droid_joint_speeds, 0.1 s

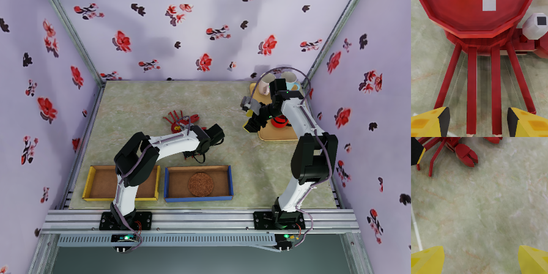R joints 3 102 85 -58 -35 -63, 377 -188 158, 19 58 -79, 95 -32 -1, 61. L joints -51 115 82 -51 -30 -77, 307 50 50, 44 25 -86, 46 -89 -2, 48. Camera -174 2 949, 51 -1 -86, -1 -100 1

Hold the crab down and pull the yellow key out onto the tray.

[0.00, 0.00, 0.00, 0.00, 0.00, 0.00, 0.34, 0.03, 0.01, 0.03, -0.01, 0.05, 0.01, 0.57]
